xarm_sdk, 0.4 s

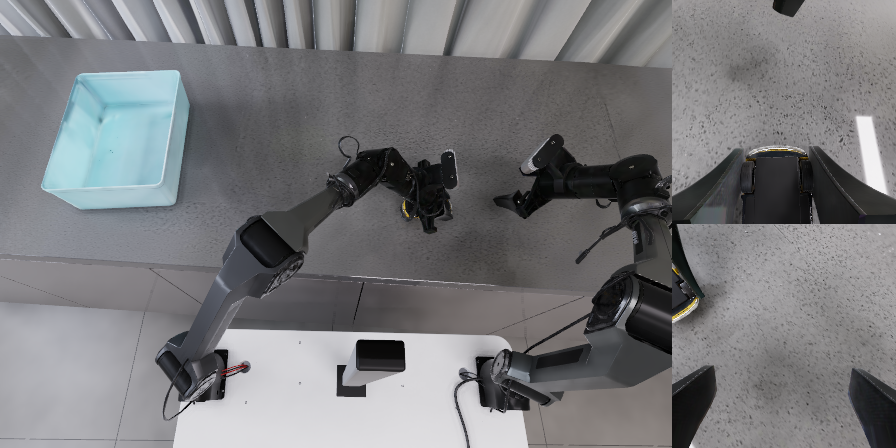R 367 -328 82, 41 43 -80, 75 -66 3, 91. L 339 -191 40, -1 -72 -69, -100 -1 2, 42. Camera -36 33 751, 42 1 -91, 2 -100 0
right.set_servo_cartesian([367.1, -327.9, 81.7, 177.7, -36.7, 50.0])
right.set_gripper_position(785)
left.set_servo_cartesian([339.3, -191.1, 39.9, 178.2, -46.1, -88.3])
left.set_gripper_position(364)

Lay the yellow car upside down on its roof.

right.set_servo_cartesian([358.2, -316.2, 95.3, 179.6, -38.6, 51.0])
right.set_gripper_position(784)
left.set_servo_cartesian([343.2, -192.1, 41.3, 180.0, -46.3, -89.1])
left.set_gripper_position(270)
